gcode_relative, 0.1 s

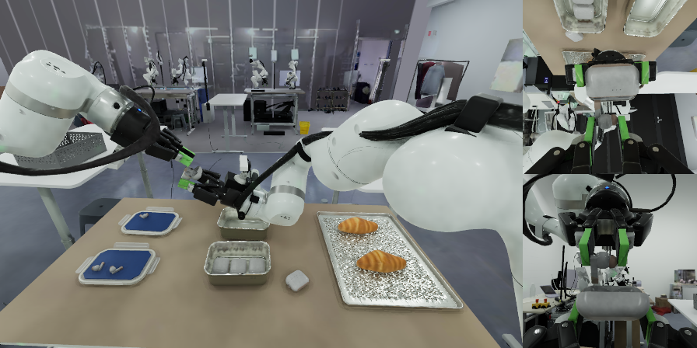R 463 165 296, -11 89 44, 99 13 0, 60. L 457 146 354, 9 -78 -62, 99 11 1, 23. Camera -83 -43 575, 90 0 -44, 1 -100 1

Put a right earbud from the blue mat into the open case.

T1 G91 G1 X0.0 Y0.0 Z0.0 A0.0 B0.0 C0.0 S19.7
T2 G91 G1 X1.1 Y4.3 Z0.1 A0.0 B0.0 C0.0 S0.0
